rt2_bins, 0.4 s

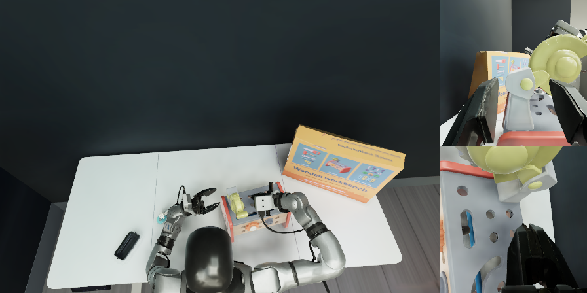R 287 -142 226, 40 69 -60, 83 1 56, 2. L 292 -3 233, 18 -89 42, -98 -21 -1, 49. Camera -96 -23 1140, 56 -1 -83, -5 -100 -2

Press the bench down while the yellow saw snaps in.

1 128 128 128 128 128 128 246 128 128 128 128 128 128 96
